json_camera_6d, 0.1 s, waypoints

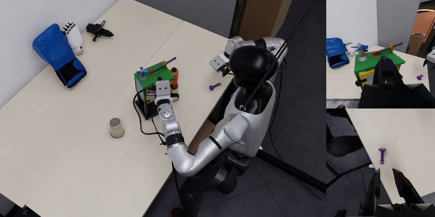R 260 -161 1491, -19 60 78, -58 -71 40, 30. L -13 -110 1266, -13 -82 55, 99 -11 7, 0. Camera 1237, 0 -56 -83
{"right": {"position": [0.260, -0.161, 1.491], "rotation": [-0.791, 0.374, -0.485, -0.581, -0.708, 0.401], "gripper": 0.030}, "left": {"position": [-0.013, -0.110, 1.266], "rotation": [-0.005, -0.558, -0.830, 0.991, -0.113, 0.070], "gripper": 0.000}}

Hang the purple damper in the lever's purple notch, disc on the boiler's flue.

{"right": {"position": [0.258, -0.152, 1.490], "rotation": [-0.788, 0.388, -0.478, -0.589, -0.699, 0.404], "gripper": 0.030}, "left": {"position": [-0.013, -0.110, 1.266], "rotation": [-0.006, -0.556, -0.831, 0.991, -0.113, 0.068], "gripper": 0.000}}
